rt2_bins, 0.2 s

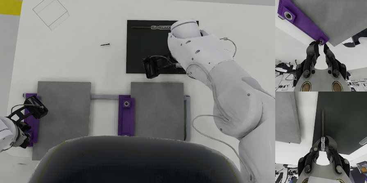R 484 -106 17, 0 0 -100, 94 33 0, 11. L 184 358 72, 0 -1 -100, -64 -77 1, 11. Camera 183 0 1062, 18 2 -98, 10 -100 0

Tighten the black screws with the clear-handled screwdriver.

0 128 128 128 128 128 128 255 128 128 128 128 128 128 233
